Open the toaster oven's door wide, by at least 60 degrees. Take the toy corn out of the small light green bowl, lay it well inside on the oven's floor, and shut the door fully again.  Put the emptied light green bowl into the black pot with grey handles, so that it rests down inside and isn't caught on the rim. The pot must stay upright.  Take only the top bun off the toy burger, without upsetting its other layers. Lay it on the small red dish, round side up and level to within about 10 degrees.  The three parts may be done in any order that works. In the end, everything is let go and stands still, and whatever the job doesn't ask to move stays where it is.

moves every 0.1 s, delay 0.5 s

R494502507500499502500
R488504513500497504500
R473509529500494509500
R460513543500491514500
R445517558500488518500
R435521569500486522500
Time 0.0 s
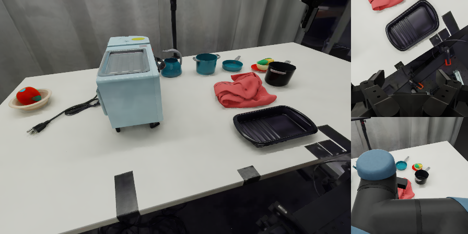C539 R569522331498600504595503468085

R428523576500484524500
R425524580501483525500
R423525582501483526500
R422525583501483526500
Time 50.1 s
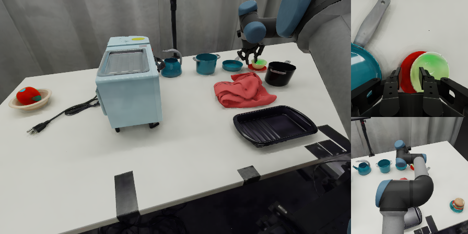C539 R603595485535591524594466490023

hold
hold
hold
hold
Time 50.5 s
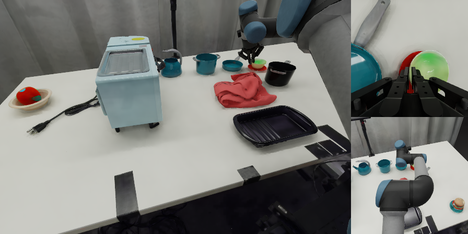C539 R603595485535591524594466490005

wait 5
R500494499
R500488499
R500480499
R500473499
R501461497
R501451495
R502438492
R503429490
R505430483501500502496
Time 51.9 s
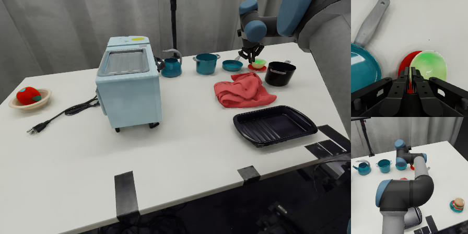C539 R603593484535591523594466490004

R506433477501500504496
R509445466501501509496
R511456456500501513496
R514471444500501517496
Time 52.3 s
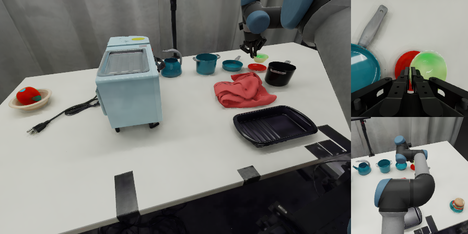C539 R603582483535591523594466490004

R516482436500500521496
R518491429500500523496
R518496426500500525496
R517498427500500525496
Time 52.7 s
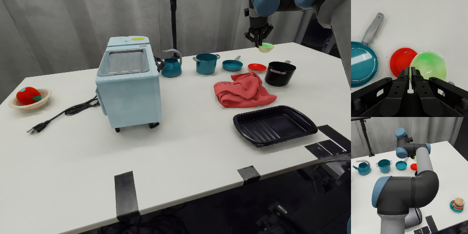C539 R605570478532592523595470490004

R516499430500501524496
R513499442500501520496
R511498454501501516496
R507497469501500510496
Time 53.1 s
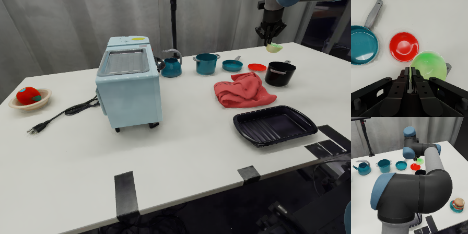C539 R609565462514597522599488490004

R504497481501500506496
R502496490
R501496495
R500496498
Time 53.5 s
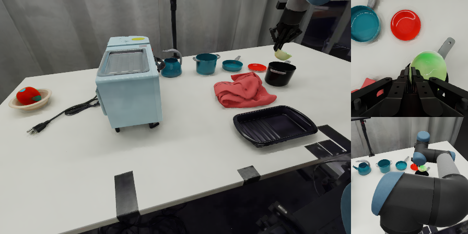C539 R613566448497598521599505489004

R500496499
R500496500
R500497500
hold
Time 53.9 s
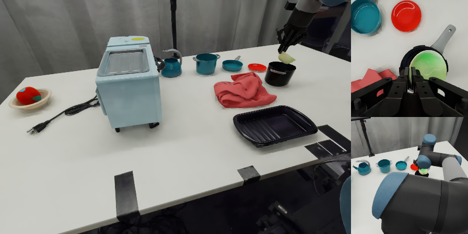C539 R614566442490597522599512489004

hold
hold
hold
hold
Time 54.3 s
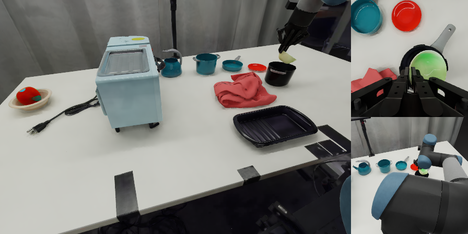C539 R614566441490597522599513489004

R499508500
R499515500
R498526500
R497536500
R497543500
R497547500
R497548500
